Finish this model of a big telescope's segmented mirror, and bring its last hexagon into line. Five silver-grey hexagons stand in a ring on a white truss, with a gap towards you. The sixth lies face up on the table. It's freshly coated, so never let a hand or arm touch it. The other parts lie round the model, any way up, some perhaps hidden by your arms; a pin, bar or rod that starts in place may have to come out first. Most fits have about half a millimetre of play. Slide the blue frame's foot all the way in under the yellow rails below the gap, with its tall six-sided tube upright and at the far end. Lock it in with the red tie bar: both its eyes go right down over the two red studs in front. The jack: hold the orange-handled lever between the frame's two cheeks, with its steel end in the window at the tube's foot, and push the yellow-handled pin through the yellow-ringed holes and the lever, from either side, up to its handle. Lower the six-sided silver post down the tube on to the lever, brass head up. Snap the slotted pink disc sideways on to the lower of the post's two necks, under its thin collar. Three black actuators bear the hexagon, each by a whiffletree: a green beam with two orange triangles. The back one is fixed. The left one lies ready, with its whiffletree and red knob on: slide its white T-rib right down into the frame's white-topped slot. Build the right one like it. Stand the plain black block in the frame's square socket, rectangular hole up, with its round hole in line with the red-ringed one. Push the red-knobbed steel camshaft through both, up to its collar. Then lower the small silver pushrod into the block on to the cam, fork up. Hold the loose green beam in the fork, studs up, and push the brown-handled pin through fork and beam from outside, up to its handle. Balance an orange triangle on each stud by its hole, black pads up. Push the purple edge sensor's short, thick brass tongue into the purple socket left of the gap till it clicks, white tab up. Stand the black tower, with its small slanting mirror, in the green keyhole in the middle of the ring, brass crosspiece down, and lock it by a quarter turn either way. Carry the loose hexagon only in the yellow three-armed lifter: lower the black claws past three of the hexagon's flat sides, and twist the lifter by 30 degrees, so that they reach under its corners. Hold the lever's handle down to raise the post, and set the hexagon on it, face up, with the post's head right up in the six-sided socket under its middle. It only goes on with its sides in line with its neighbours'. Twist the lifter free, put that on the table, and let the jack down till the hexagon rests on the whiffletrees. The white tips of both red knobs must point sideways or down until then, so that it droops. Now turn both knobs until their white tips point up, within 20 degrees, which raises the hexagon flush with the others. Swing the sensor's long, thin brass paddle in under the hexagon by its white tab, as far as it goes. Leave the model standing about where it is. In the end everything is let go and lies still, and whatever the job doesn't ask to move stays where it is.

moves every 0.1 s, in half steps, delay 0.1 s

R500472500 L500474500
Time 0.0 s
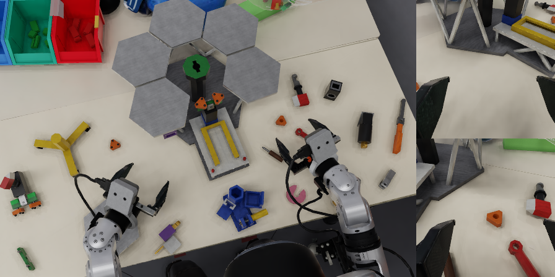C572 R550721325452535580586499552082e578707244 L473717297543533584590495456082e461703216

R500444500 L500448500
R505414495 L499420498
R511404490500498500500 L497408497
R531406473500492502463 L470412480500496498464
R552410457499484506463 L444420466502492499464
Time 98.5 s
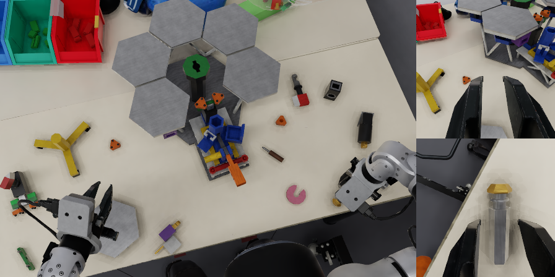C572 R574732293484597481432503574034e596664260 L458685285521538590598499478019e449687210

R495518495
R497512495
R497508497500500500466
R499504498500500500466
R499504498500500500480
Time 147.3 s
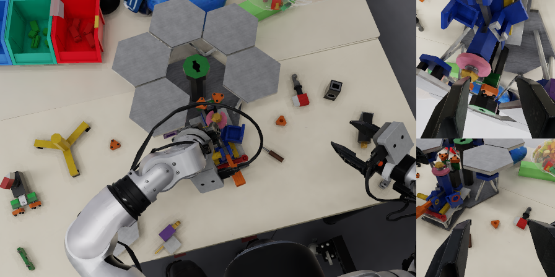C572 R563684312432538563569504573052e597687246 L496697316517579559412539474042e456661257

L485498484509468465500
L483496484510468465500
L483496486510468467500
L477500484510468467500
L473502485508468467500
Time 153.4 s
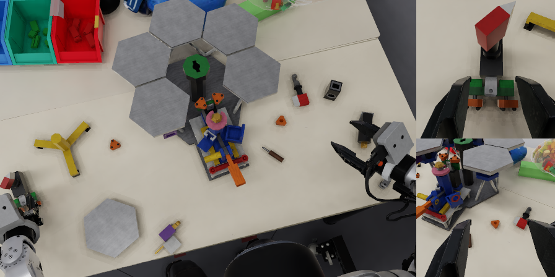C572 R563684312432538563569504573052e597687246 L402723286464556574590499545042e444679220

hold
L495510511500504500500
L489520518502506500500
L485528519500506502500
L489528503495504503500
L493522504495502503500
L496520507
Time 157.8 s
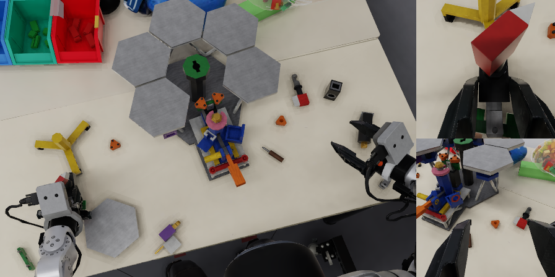C572 R563684312432538563569504573052e597687246 L431724291484561578598499521026e444674214

L568456525514512503490
L569460523514514503490
L571464521511514505490
L574468518511514505490
L578472519509514504490
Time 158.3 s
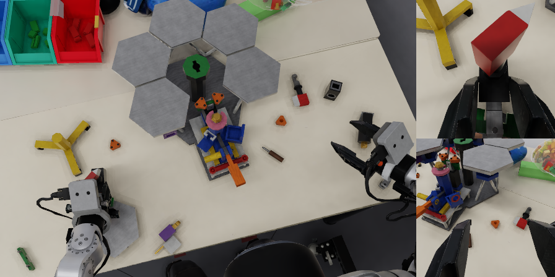C572 R563684312432538563569504573052e597687246 L448721293492559580599499511026e444675214

L582472518510516502490
L582474518510516502490
L581480514510516502490
L581484514510516502490
L579484513508514502490
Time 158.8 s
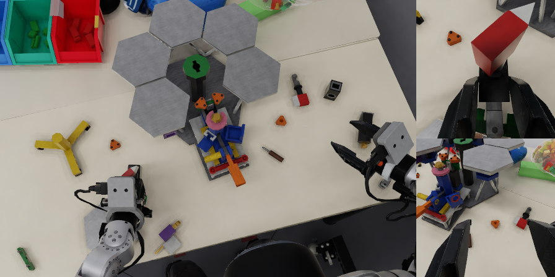C572 R563684312432538563569504573052e597687246 L468721295503558581600498498026e445680218

L577490513507514504490
L569494511507512504490
L559496510508510502490
L536490511508506502490
L528492511508506502490
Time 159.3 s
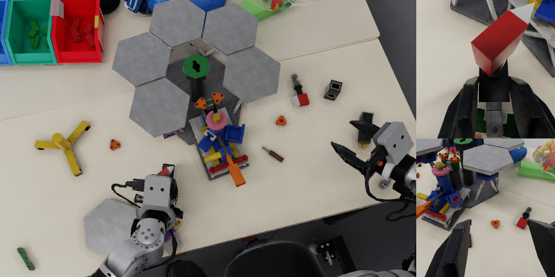C572 R563684312432538563569504573052e597687246 L483723295511559580599498488026e447687223

L522494512508504502490
L524494512510504500490
L516492512510500500490
L507492512510500500490
L501494515510498500490
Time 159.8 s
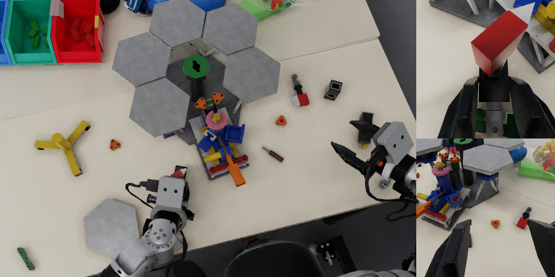C572 R563684312432538563569504573052e597687246 L487726295513559580599500484026e449690225

L497494514511498498490
L499494512509498496490
L497494512509498498490
L499488512509498498490
L500486510509498498490
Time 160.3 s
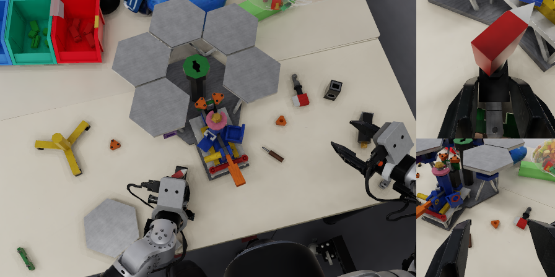C572 R563684312432538563569504573052e597687246 L487728296513558581599500484026e450692225

L498486508507498498490
L498486508507498498490
L498486508506498499490
L498486508506498499490
L498486508506498499490
L501486506
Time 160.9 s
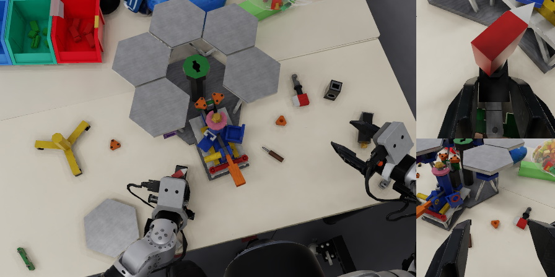C572 R563684312432538563569504573052e597687246 L487728296513557581599500485026e450692225

L501488506
L499492504
L500496502
hold
hold
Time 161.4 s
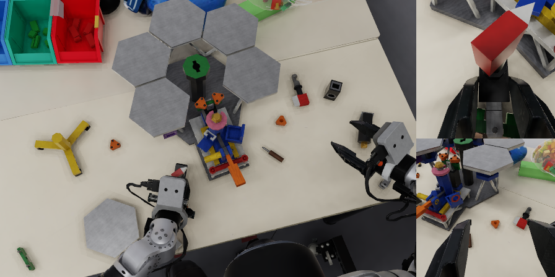C572 R563684312432538563569504573052e597687246 L487727297512555582599500485026e450692225

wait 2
L500504500
L500508500
L500514500
L500518498
L503516497
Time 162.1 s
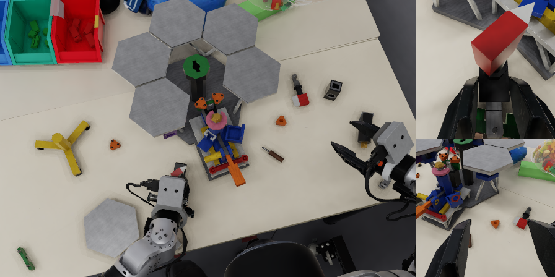C572 R563684312432538563569504573052e597687246 L487727297512554583599501486026e450692225

L503510497
L501508496
L501508496
L501508496
L501508496
L501506496
L501506496
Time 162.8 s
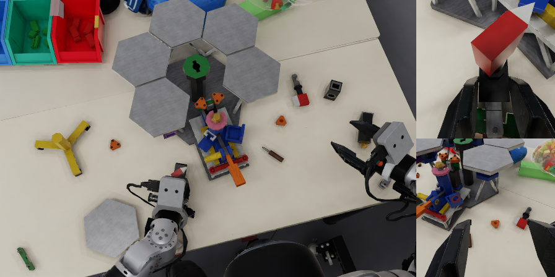C572 R563684312432538563569504573052e597687246 L487728297512554583599500486026e450693225

L501506496
L500506498
L500500500500500500490
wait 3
L500500500500500500514
L500500500500500500510
L500500500500500500507
hold
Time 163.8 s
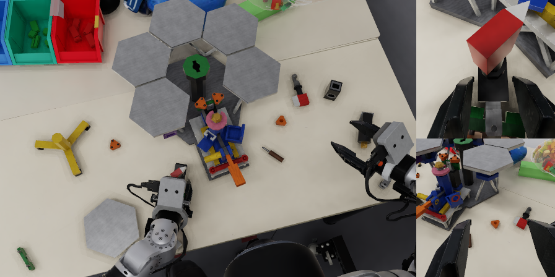C572 R563684312432538563569504573052e597687246 L487728297512555583599500486036e450692224

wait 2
L497486485
L493474468
L499468463503506505500
L506466468506514508500
L511474480506522516505
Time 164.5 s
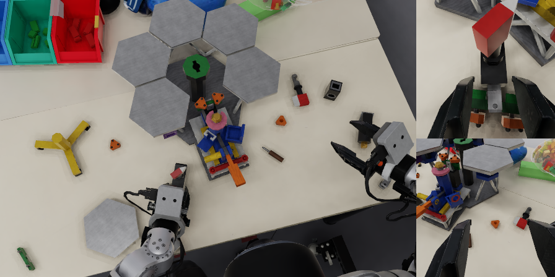C572 R563684312432538563569504573052e597687246 L486724290514555583598505481036e447687221

L512482486507528522505
L514488491506534526500
L513494489506536528500
L513494491506536528500
L511496490506534526500
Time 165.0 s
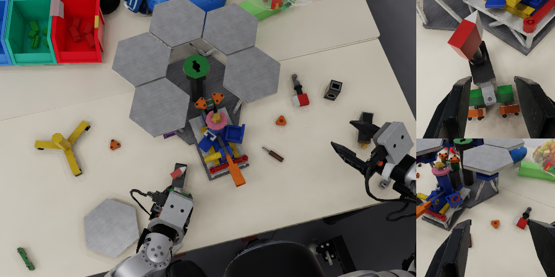C572 R563684312432538563569504573052e597687246 L488722288523554581589522460040e445682221

L510496492504534526500
L510498492504534528500
L510498494504534528500
L508502494504534528500
L505502495503534530500
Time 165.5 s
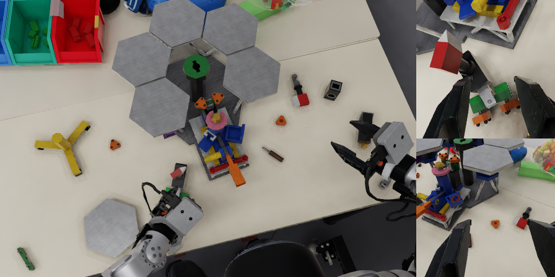C572 R563684312432538563569504573052e597687246 L490722287534557574567540438040e444677223

L503502495503534530500
L501502496503534530500
L501504496503534530500
L502504499503532530500
L500506500503530532500
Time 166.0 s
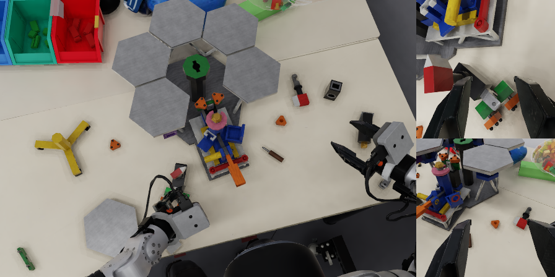C572 R563684312432538563569504573052e597687246 L491722286540563567541552426040e443674226

L498506500501530531500
L499506498499532531500
L498504500497532530500
L498500500495532530500
L496496501492534525500
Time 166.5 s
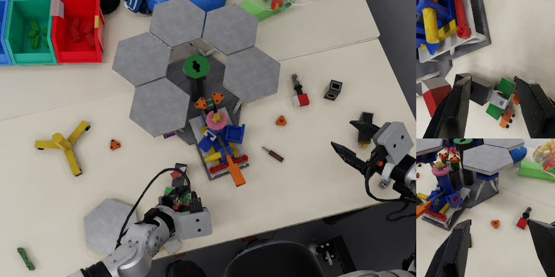C572 R563684312432538563569504573052e597687246 L491722286540573556509557419040e443672230

L494492501491536520500
L490492500495536519500
L488494497499536520500
L488498497503536521500
L490498500505536524500
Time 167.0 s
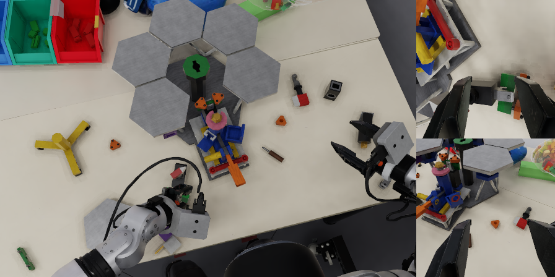C572 R563684312432538563569504573052e597687246 L490721285543580541477554419040e444669232

L490498500506536524500
L492500500506536524500
L492500500505536524500
L491500502504534526500
L491500504504534526500
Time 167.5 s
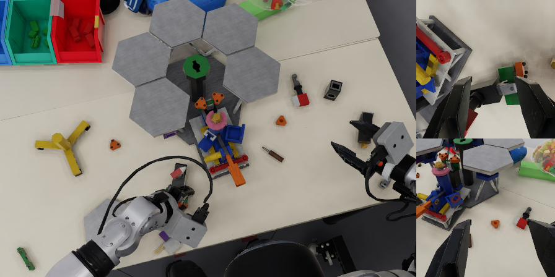C572 R563684312432538563569504573052e597687246 L488720284538587531443548433040e444668236

L491500504506534528500
L488500505506534528500
L488500505504532528500
L488500507504532526500
L489500510504532526500
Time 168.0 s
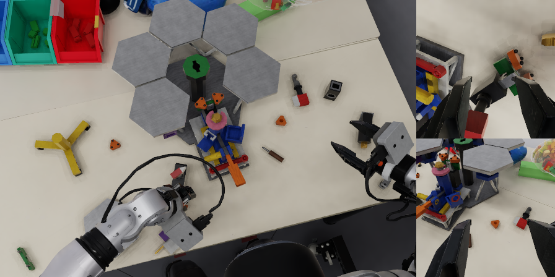C572 R563684312432538563569504573052e597687246 L487721285528593525421537451040e446668240

L489498512504534528500
L489498512504534528500
L486496513502532525500
L486496513502532525500
L487494518502534525500
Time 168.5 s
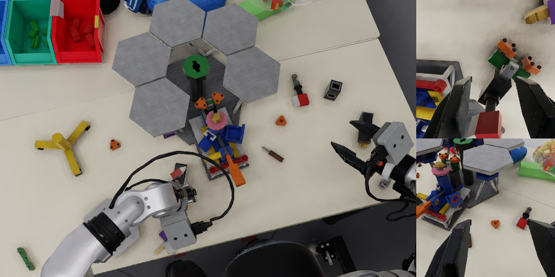C572 R563684312432538563569504573052e597687246 L486720287516596521405521477040e448667246

L485494519502534525500
L485492519501534521500
L487492519500530518500
L489492518501522515500
L489492518501520513500
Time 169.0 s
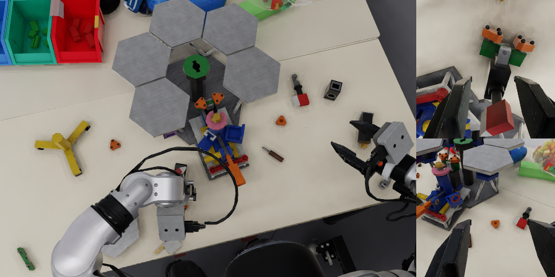C572 R563684312432538563569504573051e597687246 L484720291507598518400506502040e452666252

L489490520502520511500
L491488520502522511500
L494490515501514506500
L496492509501506502500
L498492508
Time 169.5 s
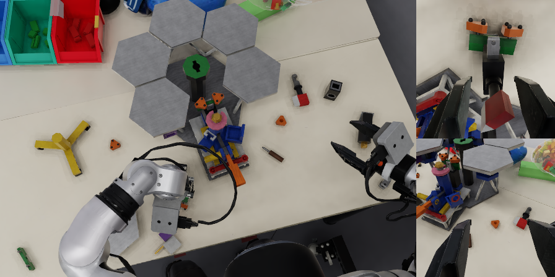C572 R563684312432538563569504573051e597687246 L482719293501599517401499516040e454665255

L500490508
L500490508
L500490508
L501494504
L501496502
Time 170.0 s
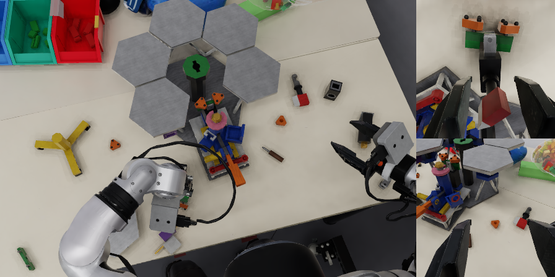C572 R563684312432538563569504573051e597687246 L482718294501598518401498516040e454664255

L501496502
L501496502
hold
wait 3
L499516504499500498500
L501530506497500497500
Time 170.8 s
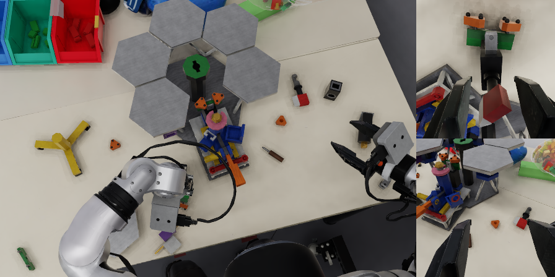C572 R563684312432538563569504573051e597687246 L483719294504598517401501515040e455665255

L498538508497500497500
L499526504
L497522503
L500522502
L500524502
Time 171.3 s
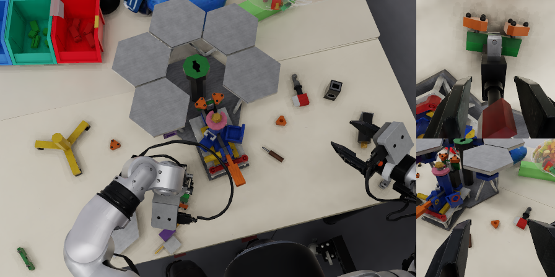C572 R563684312432538563569504573051e597687246 L483724295505599516401503515040e455668256

L500520502
L501520502
L502520500
L502522500
L500516500
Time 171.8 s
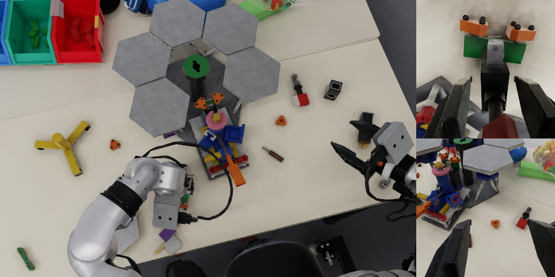C572 R563684312432538563569504573051e597687246 L483727296505599516401503515040e456670257

L500510500500500500461
L500506500500500500461
L500506498500500500476
L500506498500500500476
L500506498498500500476
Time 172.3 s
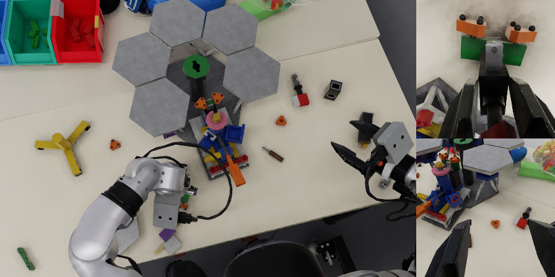C572 R563684312432538563569504573051e597687246 L483728296505598517401503514026e456670257

L499504498
L501504496
L501504496
L501504496
L499504498
L500504498
L500504498
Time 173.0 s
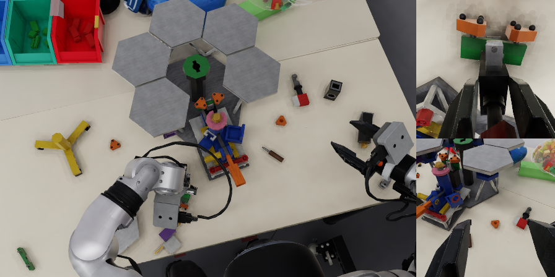C572 R563684312432538563569504573051e597687246 L483728296505598517401503514026e456670257

L501504496
L499482496
L499460496498498500490
L498454493493488486490
L500460492490480475490
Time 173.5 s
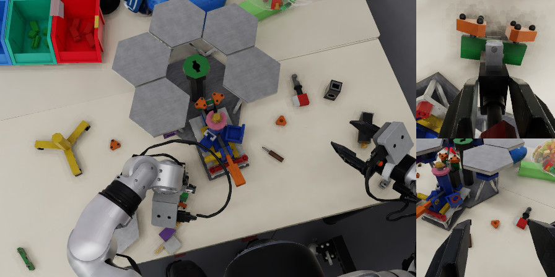C572 R563684312432538563569504573051e597687246 L482723295508599514401506510026e455668256

L500470492485474468490
L503466497488472466490
L504466499488472464490
L504466499488472464490
L506468499488472464490
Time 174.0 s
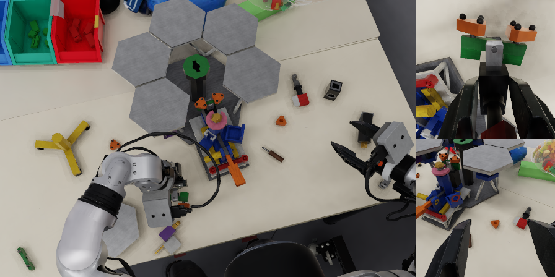C572 R563684312432538563569504573051e597687246 L481719293528596508405529486026e452666253

L506470499486472464490
L506472499486472464490
L506474499486472464490
L504474501486472464490
L506474501486472464490
